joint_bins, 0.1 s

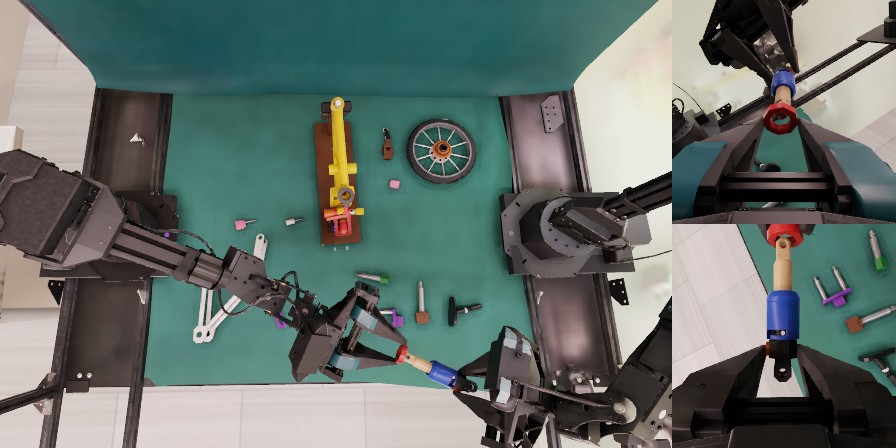R joints 55 -7 18 -29 60 94, -273 -180 226, -3 53 -85, 88 -38 -27, 25. L joints -22 18 21 5 -38 18, -224 -77 224, -41 -91 -3, -85 39 -36, 30. Camera -150 25 793, 22 -2 -97, 0 -100 2

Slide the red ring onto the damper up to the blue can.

128 128 128 128 128 128 0 128 129 126 128 129 128 0
